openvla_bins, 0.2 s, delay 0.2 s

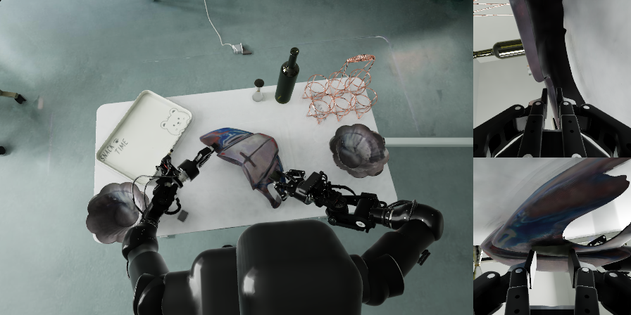R 150 72 1117, -67 -36 65, -68 65 -34, 38. L -89 -39 1161, 66 -64 40, -21 35 91, 15. Camera 1166, -1 -31 -95

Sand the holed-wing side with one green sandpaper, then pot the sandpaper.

133 125 131 124 126 138 0 128 128 128 128 128 128 0
